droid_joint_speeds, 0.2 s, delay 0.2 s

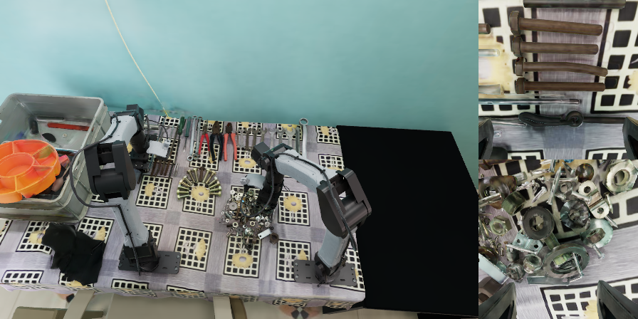R joints 37 102 71 -66 -10 -37, 213 -96 69, -20 6 -98, 94 -28 -21, 61. L joints 12 113 86 -62 0 103, 364 369 62, 2 0 -100, -100 1 -2, 98. Camera -179 -10 977, 53 2 -85, 6 -100 1

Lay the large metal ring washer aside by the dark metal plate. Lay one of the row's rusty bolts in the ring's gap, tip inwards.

[0.00, 0.01, 0.00, 0.00, -0.01, 0.00, 0.38, -0.01, 0.00, 0.01, -0.01, 0.00, 0.01, 0.00]
